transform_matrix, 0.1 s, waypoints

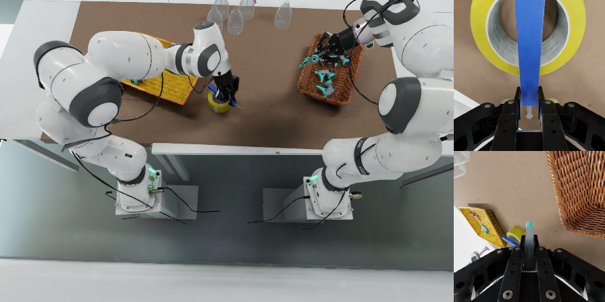R 442 -308 191, -2 71 -70, -56 -59 -58, 13. L 291 15 81, -26 -29 -92, 78 -63 -3, 20. Camera -278 19 1054, 33 1 -94, 3 -100 0
right matrix: 0.826 -0.563 -0.021 0.442 -0.383 -0.588 0.713 -0.308 -0.414 -0.581 -0.701 0.191; gripper: 0.013
left matrix: 0.571 0.778 -0.262 0.291 0.724 -0.627 -0.288 0.015 -0.389 -0.026 -0.921 0.081; gripper: 0.020

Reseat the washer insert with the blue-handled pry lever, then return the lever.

right matrix: 0.953 -0.303 0.020 0.441 -0.270 -0.814 0.514 -0.355 -0.139 -0.495 -0.858 0.116; gripper: 0.000
left matrix: 0.573 0.781 -0.248 0.289 0.717 -0.624 -0.311 0.019 -0.397 0.001 -0.918 0.076; gripper: 0.040
